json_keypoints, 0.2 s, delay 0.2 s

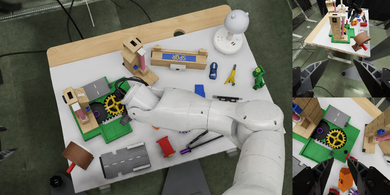R 419 -82 116, 27 9 -96, 62 -77 10, 37. L 390 327 222, 15 -61 -78, -97 -25 1, 69. Camera 83 -37 1230, 31 -8 -95, -26 -96 0
{"right": {"points": [386.5, -93.1, 231.6, 400.8, -59.9, 113.7, 436.3, -103.9, 119.2]}, "left": {"points": [371.9, 400.4, 315.2, 346.5, 316.5, 221.9, 433.1, 338.4, 221.4]}}

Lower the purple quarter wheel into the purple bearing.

{"right": {"points": [379.1, -130.5, 247.8, 370.4, -107.6, 125.2, 427.4, -147.7, 133.7]}, "left": {"points": [371.8, 400.4, 315.2, 346.2, 316.4, 221.9, 433.3, 338.4, 221.4]}}
